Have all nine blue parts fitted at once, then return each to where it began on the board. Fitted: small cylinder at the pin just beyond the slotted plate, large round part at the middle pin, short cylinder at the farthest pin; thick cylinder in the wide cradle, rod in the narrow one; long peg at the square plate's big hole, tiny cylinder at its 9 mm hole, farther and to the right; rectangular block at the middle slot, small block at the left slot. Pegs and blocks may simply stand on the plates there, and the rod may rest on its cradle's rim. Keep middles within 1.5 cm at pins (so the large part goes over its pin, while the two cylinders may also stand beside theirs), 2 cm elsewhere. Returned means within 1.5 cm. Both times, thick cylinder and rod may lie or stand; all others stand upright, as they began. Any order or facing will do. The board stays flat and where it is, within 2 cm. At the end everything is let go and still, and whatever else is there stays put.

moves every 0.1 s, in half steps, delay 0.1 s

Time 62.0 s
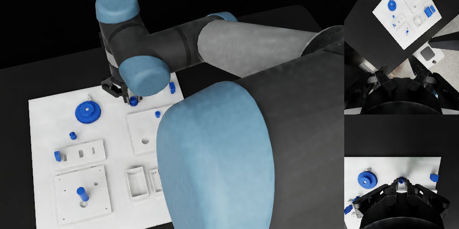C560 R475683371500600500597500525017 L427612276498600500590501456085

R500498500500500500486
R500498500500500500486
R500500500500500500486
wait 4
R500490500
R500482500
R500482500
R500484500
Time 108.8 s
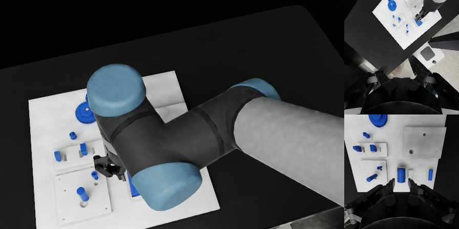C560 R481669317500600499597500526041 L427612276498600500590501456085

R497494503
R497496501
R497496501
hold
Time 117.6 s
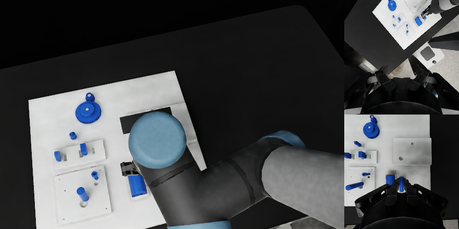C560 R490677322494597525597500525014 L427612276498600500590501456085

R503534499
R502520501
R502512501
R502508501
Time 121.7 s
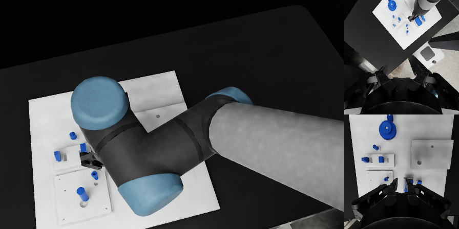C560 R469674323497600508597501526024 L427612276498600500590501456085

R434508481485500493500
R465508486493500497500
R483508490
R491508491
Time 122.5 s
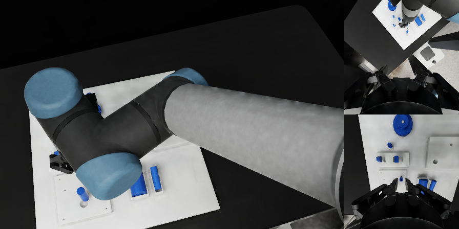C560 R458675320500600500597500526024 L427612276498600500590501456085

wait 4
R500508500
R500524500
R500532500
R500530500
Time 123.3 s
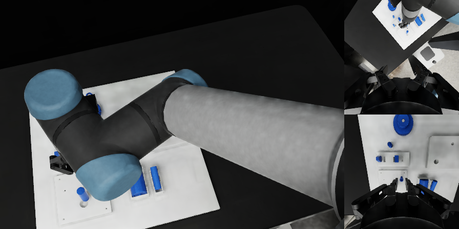C560 R458676320500600500597500526024 L427612276498600500590501456085

R501522498
R501514498
R501508498
R501504498
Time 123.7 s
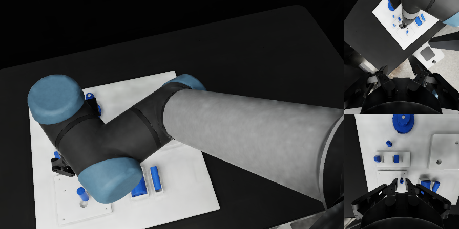C560 R458679320500600500597500526024 L427612276498600500590501456085

hold
hold
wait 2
R500500500498500499476
R500500500500500500476
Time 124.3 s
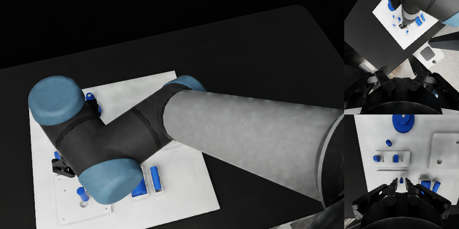C560 R458679320500600500597500526024 L427612276498600500590501456085

R500500500500500500476
hold
R499498502500500500484
R499498502500500500488
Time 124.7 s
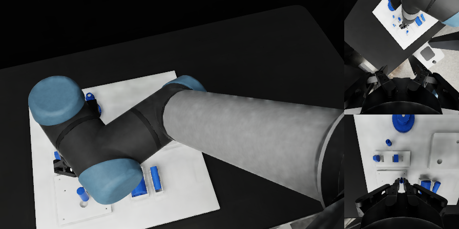C560 R458679320500600500597500526012 L427612276498600500590501456085

R499500502500500500488
R499500502500500500488
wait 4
R500488500
R500476500
R500466500
R500468500
R500474500
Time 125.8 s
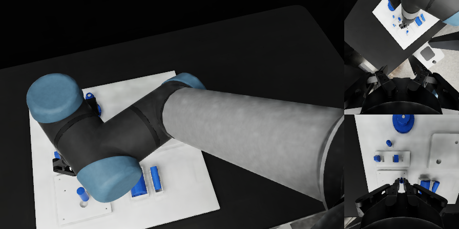C560 R458678320500600500597500526012 L427612276498600500590501456085

R500482500
R500488500
R500492500
R499496502
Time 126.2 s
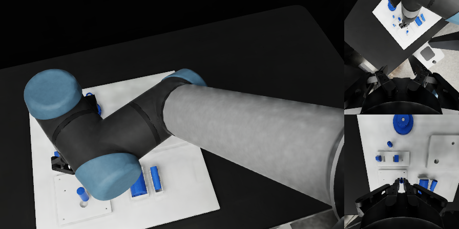C560 R458675320500600500597500526012 L427612276498600500590501456085

hold
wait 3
R514502526497500497490
R554506593488500492490
R613508671477500487490
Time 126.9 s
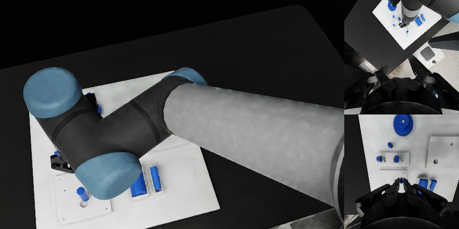C560 R458675321500600500597500526012 L427612276498600500590501456085

R675510732467500485490
R656510697471500487490
R679508694467500489490
R656508653472502494490
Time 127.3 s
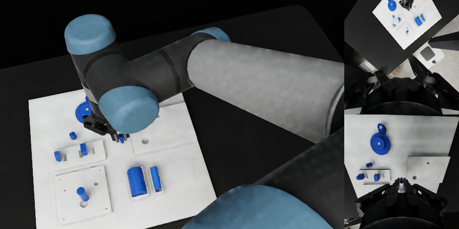C560 R473675343505599490597497526012 L427612276498600500590501456085

R620508608480502495490
R579508567486502498490
R546506534492500498490
R524506515
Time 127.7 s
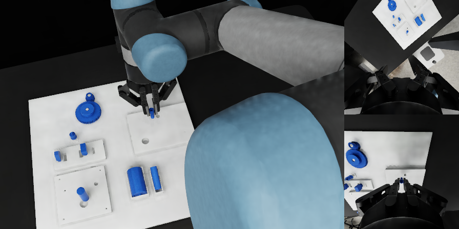C560 R488675358507598481597498525012 L427612276498600500590501456085

R513506506
R508506502
R506506501
R503506499
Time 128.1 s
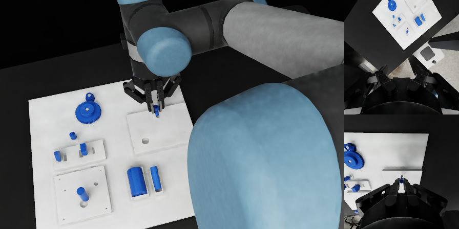C560 R490675360507598480597498526012 L427612276498600500590501456085

hold
hold
hold
hold
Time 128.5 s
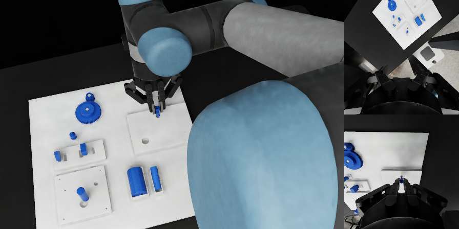C560 R491676360508598479597498526012 L427612276498600500590501456085

hold
R498502499
R499506502
R499510502
R500510500
R500512500
R501512498
R501510498
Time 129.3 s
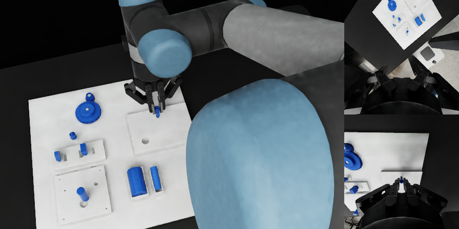C560 R491677360508598480597498526012 L427612276498600500590501456085

R500510500
R499508502
R499506502502500501490
R498506504
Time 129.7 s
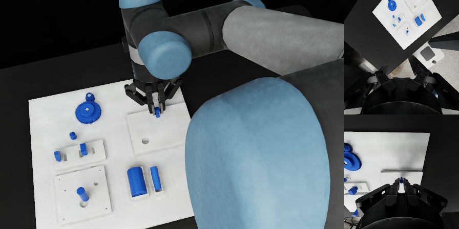C560 R491678360508598480597498526012 L427612276498600500590501456085

R499504502509500504490
R500504500515500505490
R501504498519500507490
R501502498523500508490
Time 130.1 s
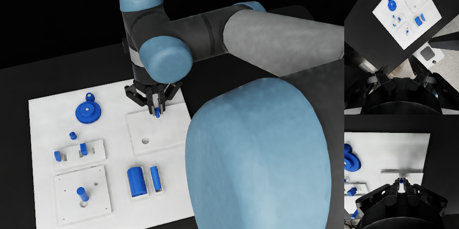C560 R491679360507598482597498526012 L427612276498600500590501456085

R501500498521500507490
R501498498521500507490
R500498500518500508490
R500498500518500508490
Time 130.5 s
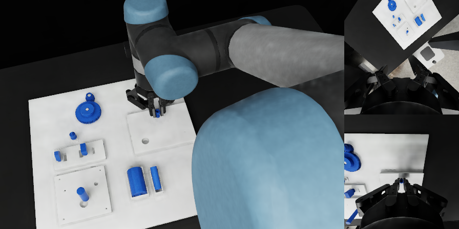C560 R491680360504599490597499526012 L427612276498600500590501456085

R500498500515500507490
R500496500511500505490
R499494502507500503490
R499494502
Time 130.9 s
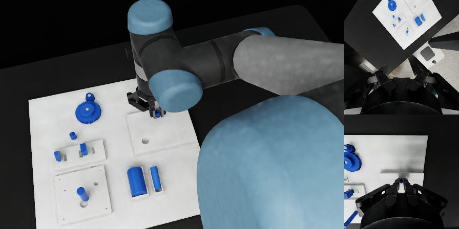C560 R491681359502600496597500525012 L427612276498600500590501456085

R499492502
R499492502
R499492502
R499494502
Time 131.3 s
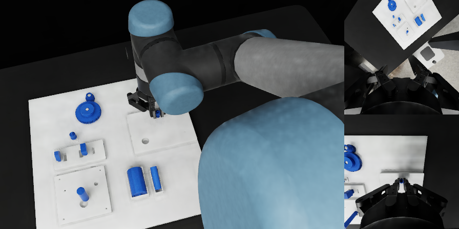C560 R491681359501600497597500525012 L427612276498600500590501456085

R499496502
hold
hold
hold
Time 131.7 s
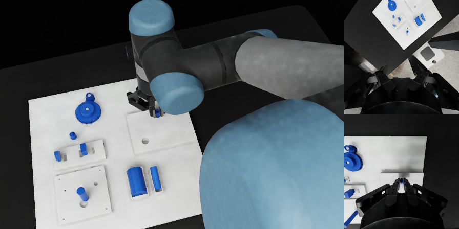C560 R491680359501600498597500525012 L427612276498600500590501456085

R500502500
R500506500502500501490
R500508500
R500510500504500502490
R500510500
R500508500
R500506500502500501518
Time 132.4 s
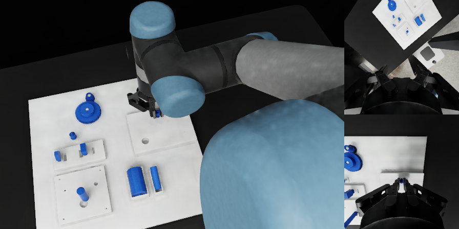C560 R491681359500600499597500525012 L427612276498600500590501456085

R500504500502500501518
R500504500500500500518
R500504500500500500518
R500502500500500500516
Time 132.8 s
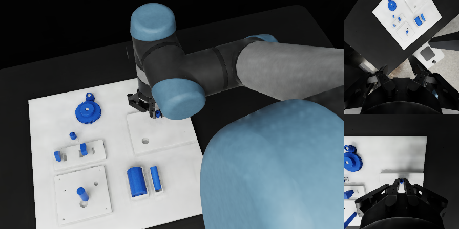C560 R491681359500600500597500525021 L427612276498600500590501456085

hold
hold
R503504499
R503504499
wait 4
R500490500
R500478500
R500466500
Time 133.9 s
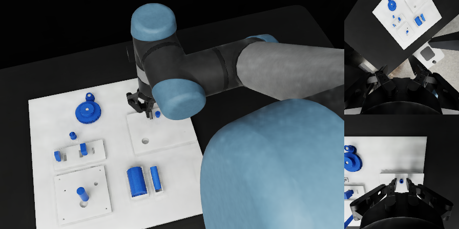C560 R491681359500600500597500525030 L427612276498600500590501456085

R499462502
R499466502
R498474504
R498482504
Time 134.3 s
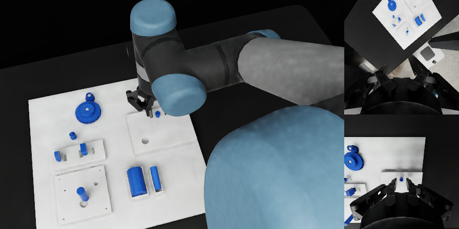C560 R491678359500600499597500525030 L427612276498600500590501456085

R498486504
R498488504
R498490504
R498490504
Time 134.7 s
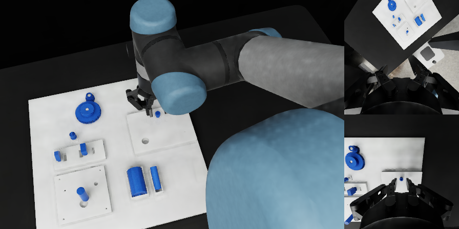C560 R491677359500600499597500525030 L427612276498600500590501456085

R498492504
R499496502
hold
hold
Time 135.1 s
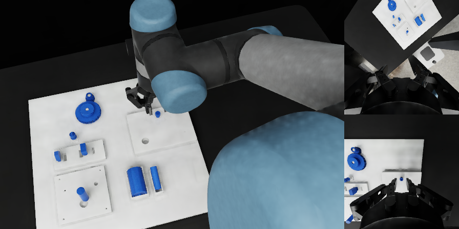C560 R491676359500600500597500525030 L427612276498600500590501456085

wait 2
R489502506
R460502521
R416504543
R367510560
R322516570
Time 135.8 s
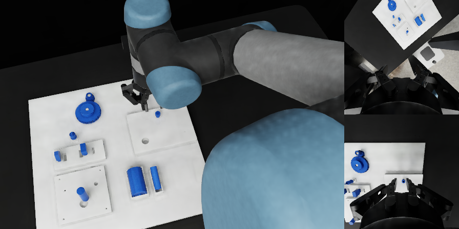C560 R487676362499600500597500525030 L427612276498600500590501456085

R295522569
R286526558
R300528542
R341528526
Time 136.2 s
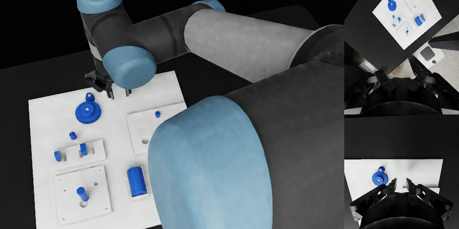C560 R465677371499600501597500525030 L427612276498600500590501456085

R391524512
R435518503
R464516497
R482512496
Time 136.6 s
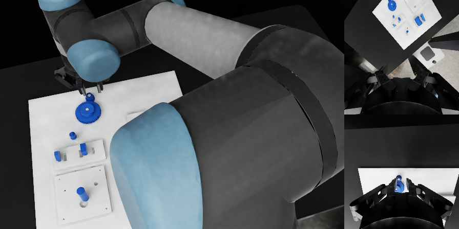C560 R450678374499600501597501525030 L427612276498600500590501456085

R491512496
R494510495
R495510496
R497508497
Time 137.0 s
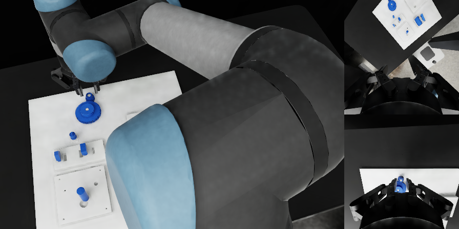C560 R448679374500600500597500525030 L427612276498600500590501456085

R499504497
hold
hold
hold
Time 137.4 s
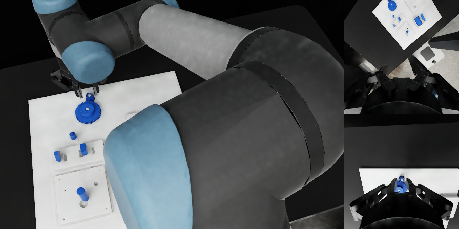C560 R448680373500600500597500525030 L427612276498600500590501456085

hold
R503504499
R501516498
R501522498
R501520498
R501514498
R501510498
R501506498
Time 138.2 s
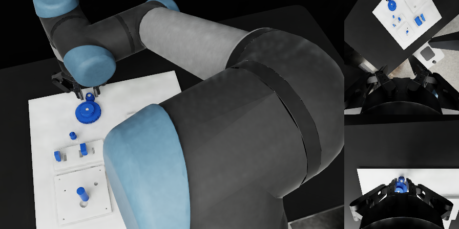C560 R448682373500600500597500525030 L427612276498600500590501456085

R500504500
hold
hold
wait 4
R500500500500500500470
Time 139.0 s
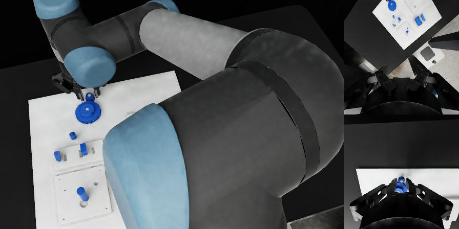C560 R448683373500600500597500525030 L427612276498600500590501456085

R500500500500500500470
R500500500500500500470
hold
R500500500500500500479
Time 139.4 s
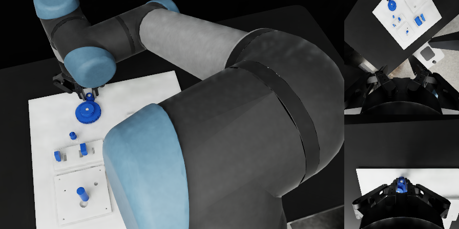C560 R448683373500600500597500525018 L427612276498600500590501456085

R500500500500500500486
R500500500500500500486
R500500500500500500486
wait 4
R500488500
R500476500
R500464500
R498452499
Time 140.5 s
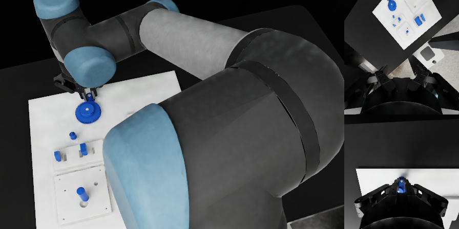C560 R448682373500600500597500525014 L427612276498600500590501456085

R498444499
R497440501
R497442501
R499452502
